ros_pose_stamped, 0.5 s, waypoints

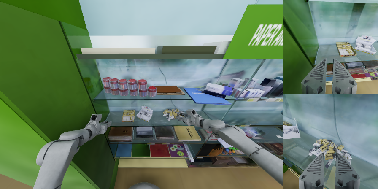R 637 -349 56, 82 24 -52, 40 -89 22, 51. L 521 302 98, 81 -8 -59, -10 -99 0, 25. Base. Camera 58 25 638, 87 0 -50, -1 -100 0
right_pose: {position: {x: 0.6365, y: -0.3489, z: 0.0562}, orientation: {x: -0.841, y: -0.234, z: -0.488, w: 0.008}}
right_gripper: {position: 0.0509}
left_pose: {position: {x: 0.5212, y: 0.3021, z: 0.0977}, orientation: {x: 0.890, y: -0.046, z: 0.454, w: 0.023}}
left_gripper: {position: 0.0247}
base: {forward: 0.0000, left: 0.0000, turn_left: 0.000}

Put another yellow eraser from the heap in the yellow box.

right_pose: {position: {x: 0.6423, y: -0.3490, z: 0.0576}, orientation: {x: -0.842, y: -0.235, z: -0.486, w: 0.006}}
right_gripper: {position: 0.0523}
left_pose: {position: {x: 0.5211, y: 0.3022, z: 0.0977}, orientation: {x: 0.890, y: -0.046, z: 0.453, w: 0.022}}
left_gripper: {position: 0.0250}
